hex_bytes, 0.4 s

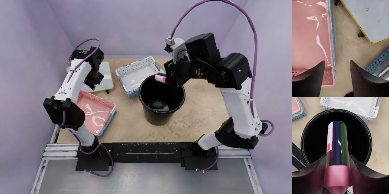R 104 454 345, -51 66 55, 74 1 67, 41. L -292 656 437, -43 89 14, 46 8 89, 48. Camera 857, 0 87 48, 100 0 0

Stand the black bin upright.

8007C081D81D7DF7DFFFF7D580E87D8417EC7F37E4
